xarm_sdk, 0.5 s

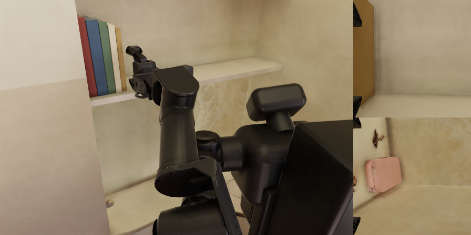R 262 -225 192, 95 13 -28, 13 -99 -2, 105. L 267 420 697, 94 34 -4, -3 -1 -100, 86. Camera -509 377 914, 87 -12 -48, -14 -99 0
right.set_servo_cartesian([262.1, -224.9, 191.6, -175.4, -73.4, 3.2])
right.set_gripper_position(850)
left.set_servo_cartesian([267.0, 420.1, 697.1, -92.0, 0.1, -70.0])
left.set_gripper_position(692)

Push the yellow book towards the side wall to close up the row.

left.set_servo_cartesian([195.8, 403.1, 738.7, -94.2, 0.2, -71.4])
left.set_gripper_position(689)
